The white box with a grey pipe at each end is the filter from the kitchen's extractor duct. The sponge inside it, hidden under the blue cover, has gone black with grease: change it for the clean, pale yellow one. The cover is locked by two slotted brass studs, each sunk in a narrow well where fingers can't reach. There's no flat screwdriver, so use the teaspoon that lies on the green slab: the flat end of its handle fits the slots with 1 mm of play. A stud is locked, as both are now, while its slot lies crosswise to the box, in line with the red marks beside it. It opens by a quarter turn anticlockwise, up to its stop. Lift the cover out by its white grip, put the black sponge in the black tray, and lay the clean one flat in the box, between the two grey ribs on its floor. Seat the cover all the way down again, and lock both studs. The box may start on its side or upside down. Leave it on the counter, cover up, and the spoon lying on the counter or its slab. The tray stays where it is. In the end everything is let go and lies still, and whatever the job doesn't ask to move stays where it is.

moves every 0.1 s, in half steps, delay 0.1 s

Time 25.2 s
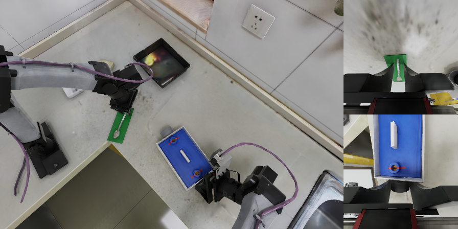C567 R528671263435566539574543551052 L453677334508598518594499466029

R496504499 L496504502
R497504497 L496504502
R498504496 L496504502
R498504496 L496504502
R498504496 L496504502
R498504496 L496504502
R498504496 L496504502
R498504496 L496504502
R498504496 L496504502
R498504496 L496504502501500501472
R498502496 L496504502501500501472
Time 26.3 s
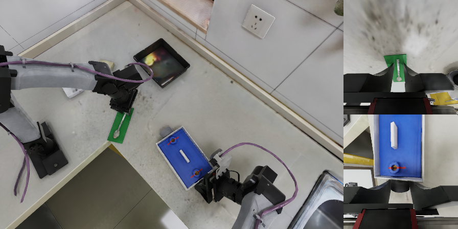C567 R528671263435565539574543552052 L453677334508598519594499466014

R500502497 L497504497499500501487
R500502497 L496504496
R500502497 L496504496
R501502496 L496504496
R501502496497500500523 L496474496
R500502497497500500523 L496444496
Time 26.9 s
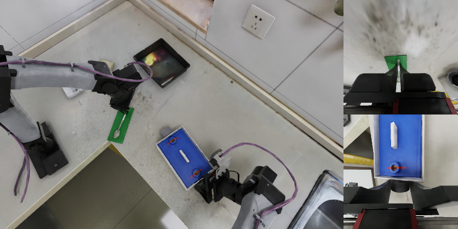C567 R527672263435565538574543552057 L453677334508598519594499466005

R501500501499500499517 L501428499
R528468485497502497500 L536396506501496487496
R550440468 L552372506498492479496
R546424480494510486500 L566364494489484473496
R542418502495518473500 L574368480478478468496
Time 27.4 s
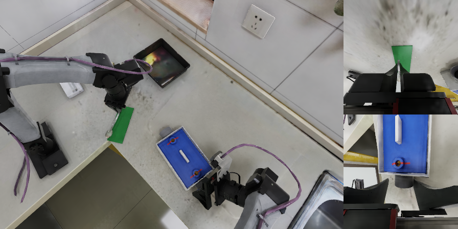C567 R530669258433566534572548549074 L450665332497599512595507469006

R514412511485524469500 L580372468470472468496
R499392516479530467500 L578380461464468468496
R486388517478534468500 L580394457458468471496
R482396516475538471500 L577400451457468473496
R480408512475544474500 L577406451455468471496
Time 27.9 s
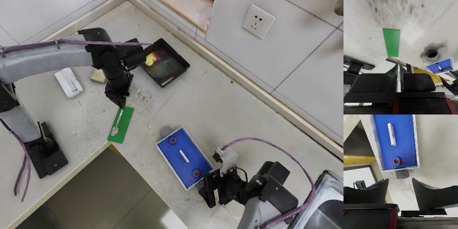C567 R531658260452582531586537535074 L459648326504600491599495487006

R479414513478548474500 L574408449455466471496
R472414518487550473460 L571416449454466473496
R465414519491552475460 L570422450454466476496
R457418522495554479469 L568432446453468477496
R452424524498556479491 L568438443453468477496
